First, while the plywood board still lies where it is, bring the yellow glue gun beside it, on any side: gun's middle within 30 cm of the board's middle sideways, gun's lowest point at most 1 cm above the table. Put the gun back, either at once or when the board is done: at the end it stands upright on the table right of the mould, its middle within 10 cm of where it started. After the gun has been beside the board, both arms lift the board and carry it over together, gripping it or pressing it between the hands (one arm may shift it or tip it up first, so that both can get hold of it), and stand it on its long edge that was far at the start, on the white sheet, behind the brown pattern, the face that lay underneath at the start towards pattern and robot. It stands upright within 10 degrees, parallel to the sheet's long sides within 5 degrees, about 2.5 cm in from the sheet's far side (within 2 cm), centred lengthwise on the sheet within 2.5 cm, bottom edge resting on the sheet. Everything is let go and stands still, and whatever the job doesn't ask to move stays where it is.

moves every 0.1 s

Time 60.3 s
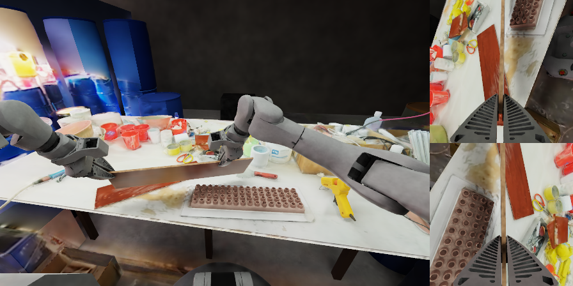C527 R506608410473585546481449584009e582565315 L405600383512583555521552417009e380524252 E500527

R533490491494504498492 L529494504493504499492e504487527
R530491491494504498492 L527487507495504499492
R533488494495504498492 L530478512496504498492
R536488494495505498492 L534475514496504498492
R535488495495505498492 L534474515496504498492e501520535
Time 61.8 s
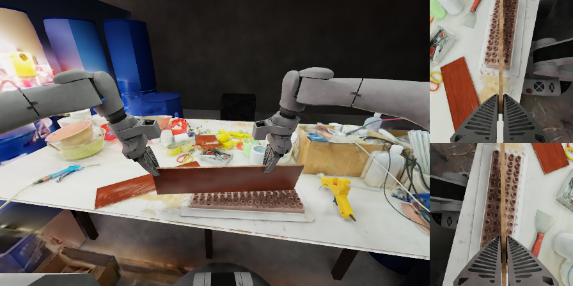C527 R548610387487598515494484599009e605537309 L444606381527595517506516401009e385521290 E500527

R525493493494503499492e508475496 L526497504495503498492
R520490497497503499492 L521495505497502498492
R517487501499502499492 L517494507498502499492
R516493498498502499492 L516499503496502499492e513487515
R515493498497502499492 L516497504497502499492
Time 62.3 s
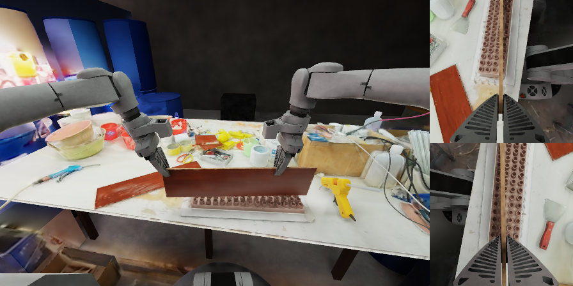C527 R562604388489599508498492600009e612525312 L457602386529595508503508400009e396512303 E500527

R511492500e502483499 L512495505
R509492501499501499492 L510498502499501499492
R507492502 L508500501498501499492e508487507
R506494500499500500492 L507501501e509484507
R507495500e501484499 L507493505500501499492
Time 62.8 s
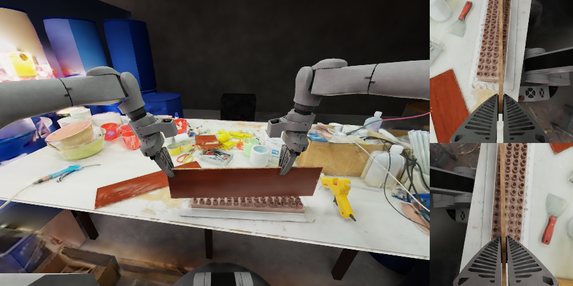C527 R566604386490599504499496600009e613521311 L461602386530595505501505400009e399508306 E500527

R507495499499501500492e501481499 L508494504499501499492
R506489504 L506498502
R502491504 L503499502e506490504
R500495502 Le504490502
R500496502 L500495504
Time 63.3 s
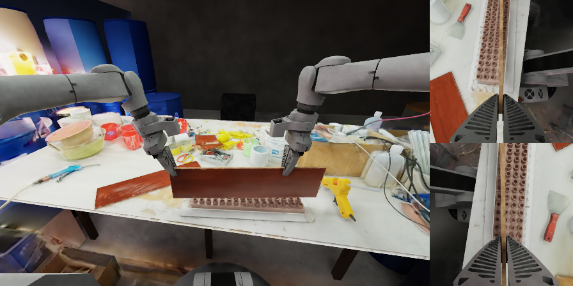C527 R568603386491599504500496600009e614517311 L463602386531595504500504400009e402505308 E500527

R501496502 L501496503
R501496502 L501498501
R500496502
R500497501
R500497501
R500497501 B506501498
R500497501 B511501497
R500497501 B516501495
R500497501 B520502495
